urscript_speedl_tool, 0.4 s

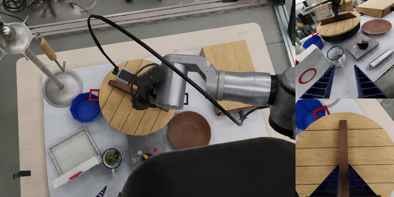R -33 844 251, -38 91 18, 43 0 90, 18. L -107 838 -59, 28 39 88, 90 22 -38, 45. Camera 967, 0 96 27, 100 0 0

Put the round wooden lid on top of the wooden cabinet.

speedl(in_tool([-0.026, 0.050, -0.079, -0.06, -0.01, 0.10]), a=5) # right
rq_move(255) # right
speedl(in_tool([0.007, 0.039, 0.031, -0.59, -0.31, 0.20]), a=5) # left
rq_move(143) # left
